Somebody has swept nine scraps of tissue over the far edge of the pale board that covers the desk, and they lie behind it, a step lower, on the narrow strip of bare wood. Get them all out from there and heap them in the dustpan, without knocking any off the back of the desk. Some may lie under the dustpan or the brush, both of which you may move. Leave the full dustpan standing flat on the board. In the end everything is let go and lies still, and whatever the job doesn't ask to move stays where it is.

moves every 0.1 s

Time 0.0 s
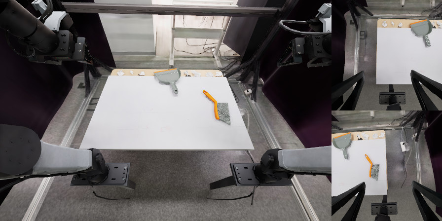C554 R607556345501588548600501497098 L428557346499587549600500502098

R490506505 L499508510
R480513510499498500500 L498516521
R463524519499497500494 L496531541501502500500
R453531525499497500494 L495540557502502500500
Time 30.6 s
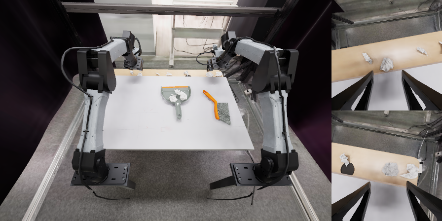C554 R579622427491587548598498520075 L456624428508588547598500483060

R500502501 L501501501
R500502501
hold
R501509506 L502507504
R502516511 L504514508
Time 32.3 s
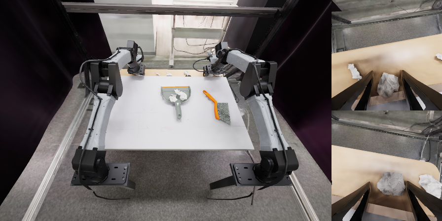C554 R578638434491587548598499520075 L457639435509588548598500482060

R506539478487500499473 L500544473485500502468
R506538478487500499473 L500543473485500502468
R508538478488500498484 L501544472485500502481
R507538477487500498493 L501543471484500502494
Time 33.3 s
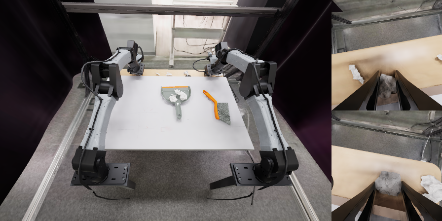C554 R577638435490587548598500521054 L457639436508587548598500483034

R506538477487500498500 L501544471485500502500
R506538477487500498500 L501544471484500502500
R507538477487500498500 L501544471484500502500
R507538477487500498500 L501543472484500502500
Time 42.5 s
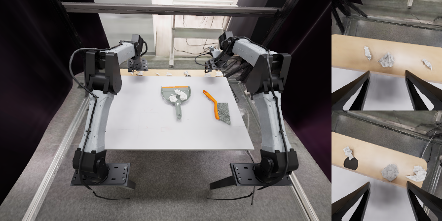C554 R575624426487590542595499531077 L458627429492587549599501514074

L503492506503500499500
L502494506503501499500
L502493507504501499500
L502493507504501499500
L502493507504501499500
L502493507504501499500
L502493507504501499500
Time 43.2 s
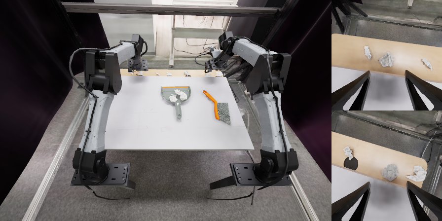C554 R575624426487590542595499531077 L458627429492587549599501515074

L502493507503501499500
L502494505
L502495504
L502495504
R501507502500503500500 L501502506501500499500
R503515504500505500500 L500509508499499499500
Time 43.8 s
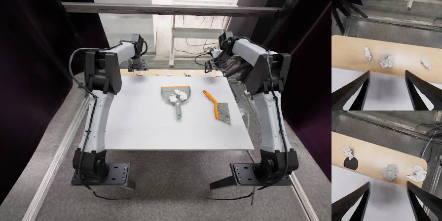C554 R575624426487590542595499531077 L458626430492586551599501515074

R502526508500507500500 L499519512
R502536511499507500500 L498535513497499499500
R501541513499506499500 L497555506493499500500
R500543513499505499500 L497563502491499500500
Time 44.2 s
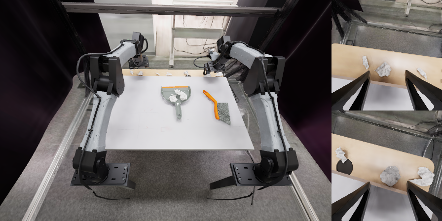C554 R575632428487590541596501528077 L459627435492584554599499515074

R500535509499504499500 L496556498491500500500
R500500500500500500500 L500500500500500500500
R500500500 L500500500500500500500
L500498501
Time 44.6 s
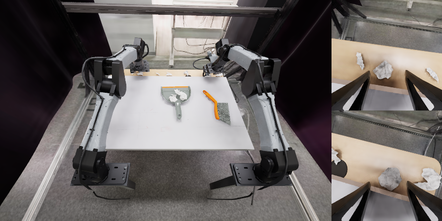C554 R575634429487590541596501528077 L459633435492585551599500515074

L499499503
R502511502500503499500 L496516503499500500500
R503523505500505498500 L494531504496500500500
R503529502498505498500 L494537500495500500500
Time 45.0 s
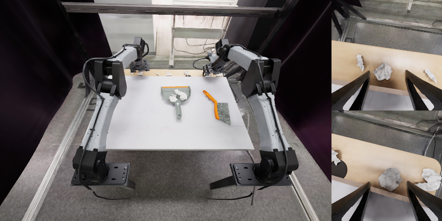C554 R575634429488590542596501527077 L459632437492584553599500515074

R503534497495504498500 L494545493492500500500
R503538492492503498500 L493553482487500501500
R503542486490503497500 L495551483487500500500
R504548480487502497500 L496551482487500500500
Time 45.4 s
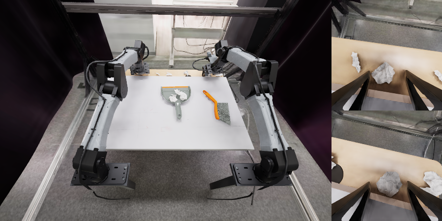C554 R575636431488589543597501526077 L459638435492587549599501515074

R505553475484502496500 L495552480487500501500
R505552475484502496471 L495547481488500501466
R505550475485502496471 L495546481488500501466
R505547472485501495484 L495546481488500501481
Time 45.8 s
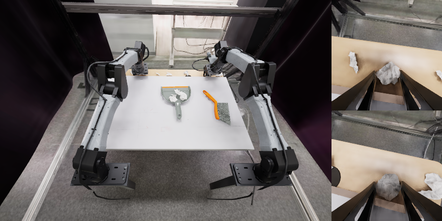C554 R575637432488589544597501524052 L459639435492587549599501515052

R505547472484501496495 L494546481488500501489
R503547470484500496500 L494546481488500501489
R503547470484500496500 L494546481488500501489
R503547471484500496500 L494546481488500501490
R503547471484500496500 L494546481488500501490
R503546471484500496500 L494546481488500501490
R503546471484500496500 L494546481488500501490
R503546471484500496500 L495546481488500501490
R503546471484500496500 L495546481488500501490
R503546471484500496500 L495546481488500501490
R503546471484500496500 L495546481488500501490
R503547471484500496500 L494545481488500501490
R503546471484500496492 L495545481488500501490
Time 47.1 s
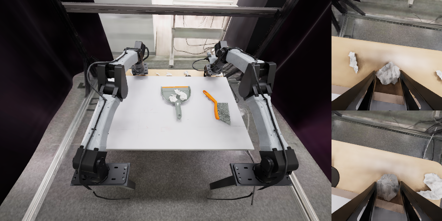C554 R576637433489589544597500524049 L459639435492587549599501515052

R503546471484500496492 L495545481488500501490
R503547470484500497494 L495545481488499501490
R502547471484500497500 L494545481488499501490
R503547471484500497500 L494545481488500501490
R503547471484500497500 L494545481488500501490
R503547471484500497500 L495545481488500501490
R502547470484500497500 L495545481488500501490
R502547471484500497500 L495545481488500501490
R503548471484500497500 L494546481488500501490
R503547471484500497500 L495546481488500501490
R502547471484500497500 L495546481488500501490
R502547470484500497500 L494545481488500501490
R503547471484500497500 L495545481488500501490
R503535478488501497500 L496521489495500500505
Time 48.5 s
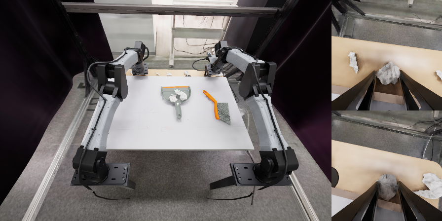C554 R576637433489589545597500524043 L459639435492587549599500515051

R502522486492501498500 L498496497501500500500
R502522487492506498500 L499471499505500499500
R502523487492511498500 L499446502508500499500
R502523488493516497500 L504429498510502499500
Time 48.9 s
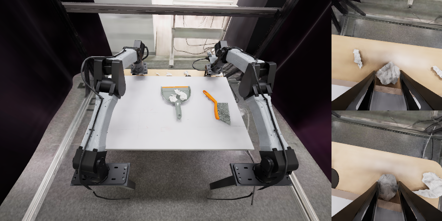C554 R576637433491589545598500520042 L459634433492586550599500514052

R502523488493519497500 L510416496513504498500
R501524487493520497500 L521434485510513499500
R501524487493521498500 L532457478507521499500
R502524487494521498500 L544482471503528500500
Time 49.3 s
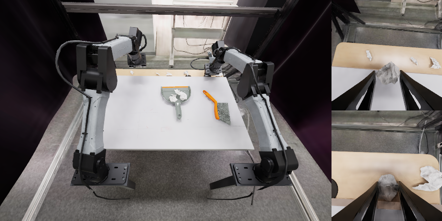C554 R576637433499589546600499504042 L462616426498583555600499505052

R501524488495521498500 L550495467501531501500
R501524489496521498500 L551495467502532500500
R501523489497522497500 L550489468503532500500
R501523489498522497500 L549482470505532499500
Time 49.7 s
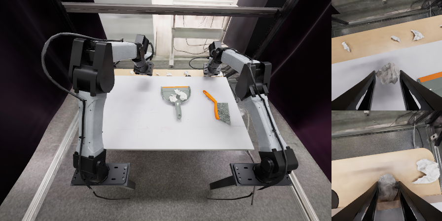C554 R576637433509588547599498485042 L476620411512587548597500475052

R501523490499522497500 L549481470505532498500
R501523491501521496500 L549485467504532498500
R501523491501521496500 L549489465503533499500
R501523491503521495500 L545494468502531499500
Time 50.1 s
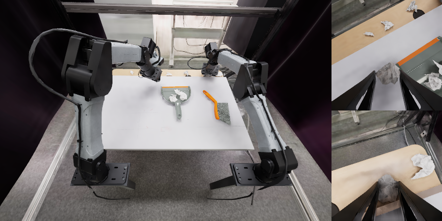C554 R576637433520585549595497467042 L489619398525588541585500447052

R501523491503521495500 L540497471502529499500
R502523491502516496500 L533504476502521498500
R502523491499511497500 L529510478503514498500
R503512493500507498500 L525513485504508497500
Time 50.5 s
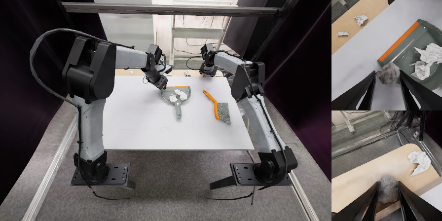C554 R576637433528581551590497456042 L498625388531589533573500432051

R503500495501505499500 L523513491505505496500
R502478497505504500500 L517502501506503496520
R502456499509503501500 L511495507506501496520
R501456498505496501508 L508493507504501496513
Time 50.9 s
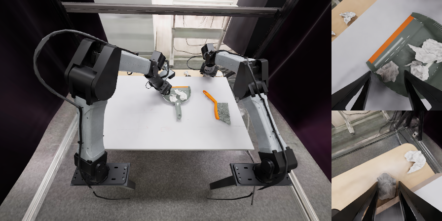C554 R576634431528581552589497455043 L501628386533588534571500430070

R499460502503488501508 L507493506503500497500
R498470503500481501514 L505481503502500497500
R498483499496477500510 L503469502502500497500
R500489496495475500514 L504462515504495496500
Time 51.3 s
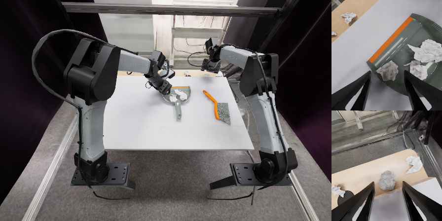C554 R575628430517583553596498472060 L501627385533588534571500430070

R500489495494474500509 L506456529507489495500
R498486493494474501513 L510467548510481494495
R495483494495473501509 L509484557510475495495
R495481495496476501510 L508505563508471495495
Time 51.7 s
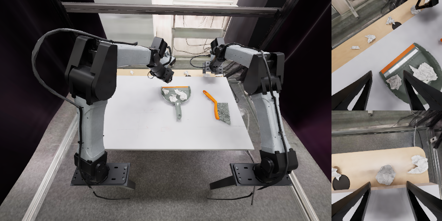C554 R575630427504588547600498496076 L503615399531582548582502443066

R495479498498480501506 L507521564507469495500
R497478501501487501500 L507524562507469495500
R498484502501492500500 L508519562509470495500
R499489501501496500500 L508510554510474495500
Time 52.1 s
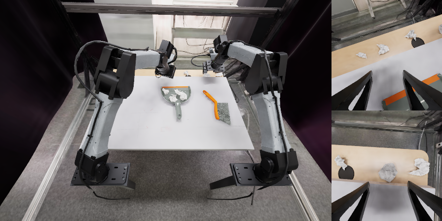C554 R574627426497590544600499509080 L506623418518578560595502469065

R500487503 L505508543508478496500
R501489504 L501507524505485497500
R502489504 L499507512502491499500
R502489505503500500500 L498508504500495500500
